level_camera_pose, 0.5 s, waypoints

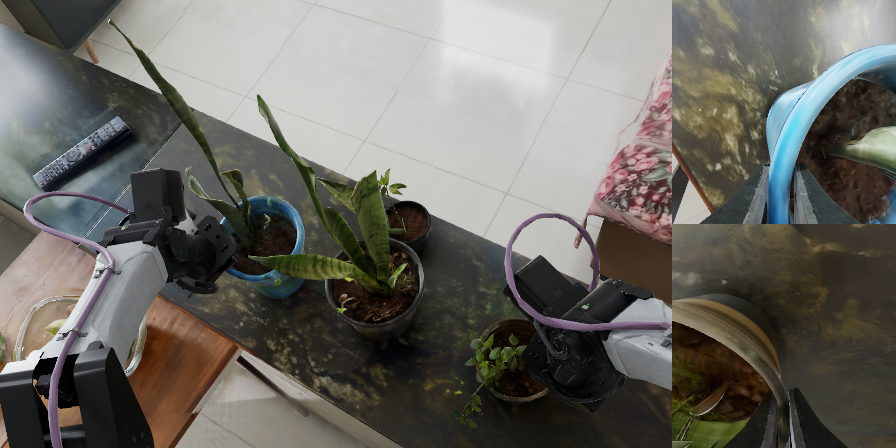R 136 877 252, -7 100 6, 76 9 -64, 5. L -314 825 441, 9 91 40, 79 -30 53, 12. Camera 947, -15 85 50, 98 17 0
R534719313493600506576509436005 L421706360509591540579470553012

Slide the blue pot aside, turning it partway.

R543717309484599503596517479000 L412706370523590537592468521000
